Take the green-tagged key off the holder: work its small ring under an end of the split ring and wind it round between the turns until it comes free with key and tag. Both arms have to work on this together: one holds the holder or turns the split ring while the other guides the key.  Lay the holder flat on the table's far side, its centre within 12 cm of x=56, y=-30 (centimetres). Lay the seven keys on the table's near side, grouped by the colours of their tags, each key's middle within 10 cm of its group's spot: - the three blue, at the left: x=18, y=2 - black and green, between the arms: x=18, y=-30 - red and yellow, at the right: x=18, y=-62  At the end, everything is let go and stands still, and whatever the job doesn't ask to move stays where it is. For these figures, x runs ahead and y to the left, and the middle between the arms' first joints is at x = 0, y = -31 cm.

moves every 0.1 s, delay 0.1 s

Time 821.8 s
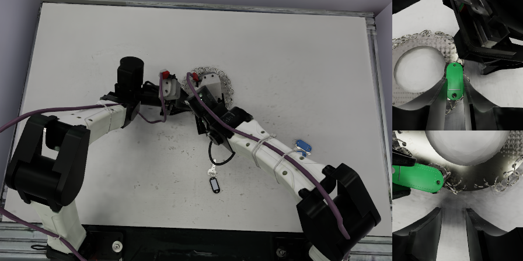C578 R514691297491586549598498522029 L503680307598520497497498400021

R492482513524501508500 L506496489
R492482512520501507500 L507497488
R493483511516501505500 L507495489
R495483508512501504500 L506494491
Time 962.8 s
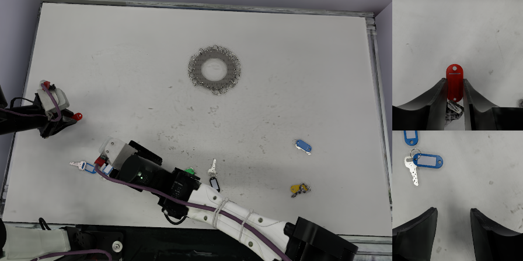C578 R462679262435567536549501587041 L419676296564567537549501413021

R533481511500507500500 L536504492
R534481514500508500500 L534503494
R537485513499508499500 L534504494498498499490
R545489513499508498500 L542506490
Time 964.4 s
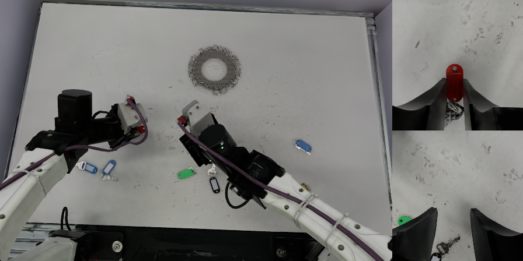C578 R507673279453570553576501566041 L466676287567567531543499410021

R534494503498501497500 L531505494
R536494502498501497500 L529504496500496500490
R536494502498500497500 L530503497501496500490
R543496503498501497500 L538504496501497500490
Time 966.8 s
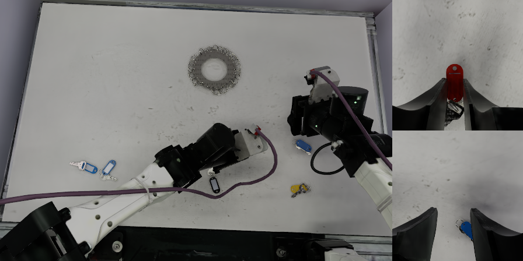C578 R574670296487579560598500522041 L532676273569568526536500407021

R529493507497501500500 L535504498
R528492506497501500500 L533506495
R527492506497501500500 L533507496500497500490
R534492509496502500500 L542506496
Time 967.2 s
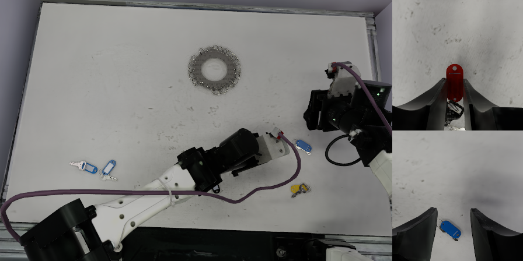C578 R586670299492580559599500513041 L544676271570567525534500406021

R527493506497501500500 L533506496
R527493505497501500500 L533507494500498501490
R527493505496501501500 L533507495
R534492509496502501500 L543506496500498500490
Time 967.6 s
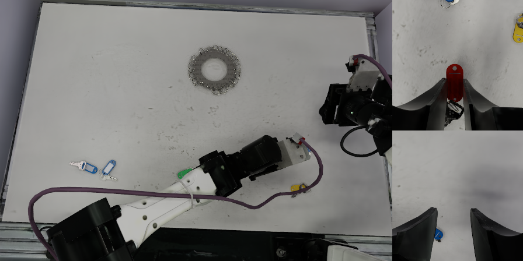C578 R597669301497581558600499506041 L555676268571567524533499405021

R527493507497501501500 L532508495
R512495500498498501500 L531510492
R498495496498495501500 L532510494500497502490
R492494497498494501500 L542507495500497501490
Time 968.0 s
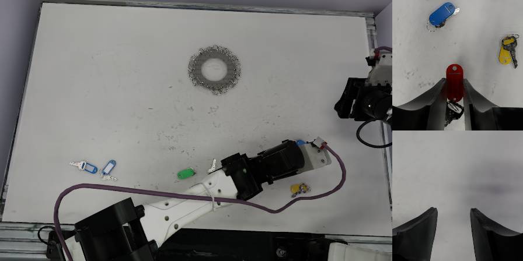C578 R606669303501582557600499499041 L566676265571567523531499405021

R492494497498494501500 L533508495
R492494497499494501500 L530514493
R493494499499495501500 L529517494500498502490
R494495500500496501500 L536516497
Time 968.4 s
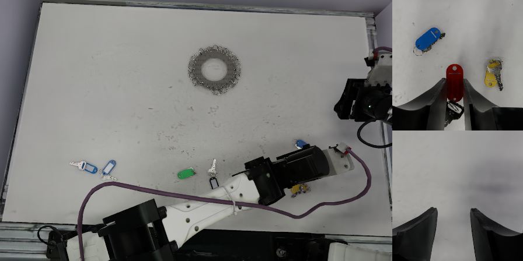C578 R605669302499583556600499502041 L578675263572566522530499405021

R497495500 L527516496
R499497500 L518522496500497502490
L511526500499497503490
L511525504500496501490
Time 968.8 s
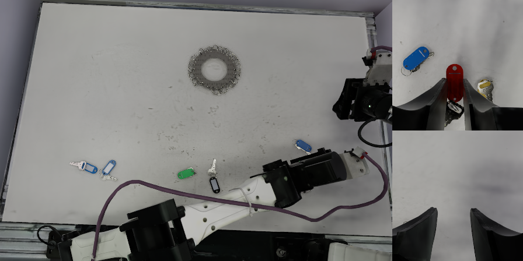C578 R604668302497583555600500505041 L585679261572566521529499404021

R501498501 L511525505500496501490
R501498501 L508523503500497501490
R501498501 L508516503501497500490
R501498501 L507513502501497499490
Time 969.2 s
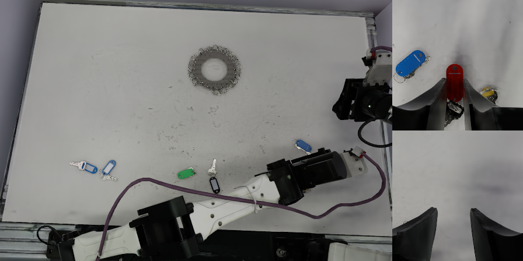C578 R604668302497583555600500505041 L587684262571568521529499404021

R501498501 L506513501501497499490
R501498501 L506514501501497499490
R501498501 L506517502501497499490
R501498501 L507516501501497498490
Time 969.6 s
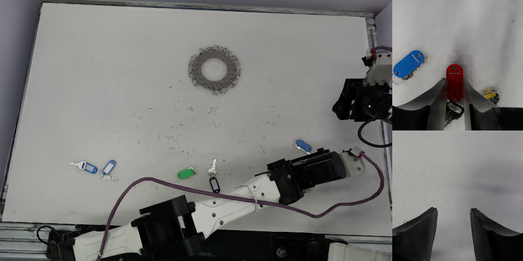C578 R604668302497583555600500505041 L587686262570569521529499404021

R501499501 L507513502502497498490
R501498501 L508509502502497497490
R501498501 L508508502502498497515
L507508501502498497515
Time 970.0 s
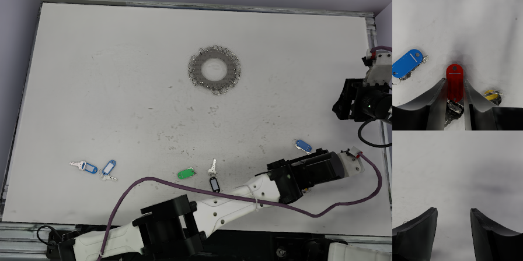C578 R604668302497583555600500505041 L587687262569569521530499405021

L507509501502498497515
L506509501501498498500
L502510500
L499509500
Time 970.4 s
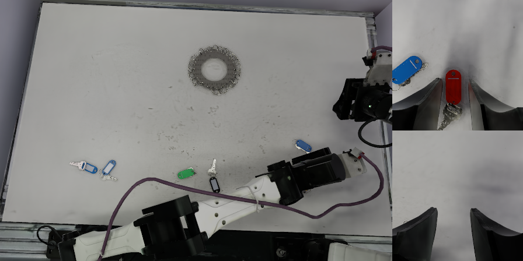C578 R604668302497583556600500505041 L589687262571566523531500405035

L498505501
L498501501
L498501500
L497501500
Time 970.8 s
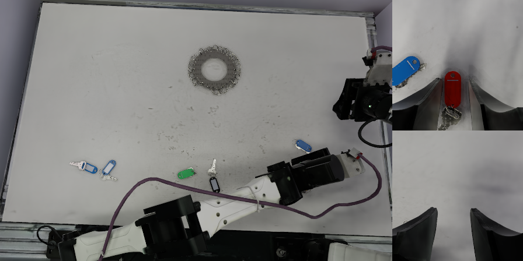C578 R604668302497583556600500505041 L590689262571566523532500405035

L498501500
hold
L500497501
L500497501
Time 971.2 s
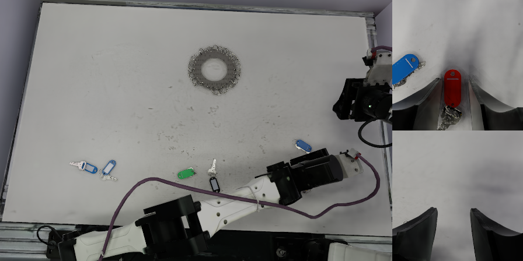C578 R604668303497583556600500505041 L589690262571567523532500405035

L500497501
L500497500
L500497500
L500497500
L500497500
L500497500
L500497499
L500497500
L498483500
L496468501
L495464501
L484458503500498500506
L474451507501496499506
L469449511501494497500
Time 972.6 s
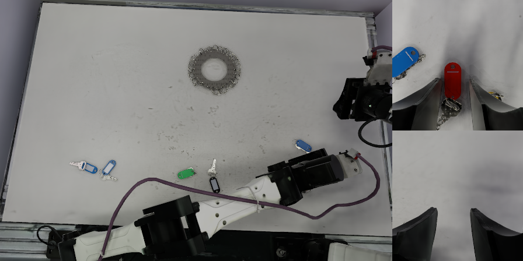C578 R604668303497583556600500505041 L585688261567571522532500405040

R497502495500495500500 L462455516501492497500
R493504491500490500500 L459467520501491497500
R490505487501485500500 L456479520501490498500
R490507487500486501500 L470484517501492497500
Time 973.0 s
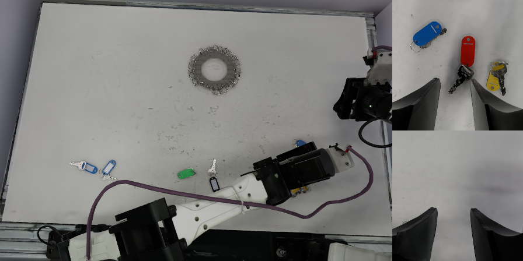C578 R604666303496582557600499508041 L572680264564572526538499407041

R488513483499484502500 L472482516502492496500
R486516481498482502500 L472478517503492495500
R484518478497479502500 L462478517502491496500
R486515481498483502500 L472475518503493495500
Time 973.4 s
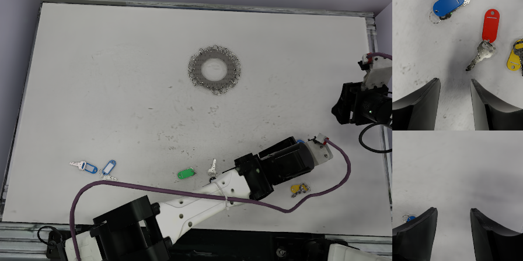C578 R601667300489581558598499521041 L561681267560575528543499410041

R486514481498482502500 L472474520503492494500
R484516477497481502500 L470477519503492495500
R482517475497478502500 L461483516502491497500
R484517477496482503500 L470483514502493497500
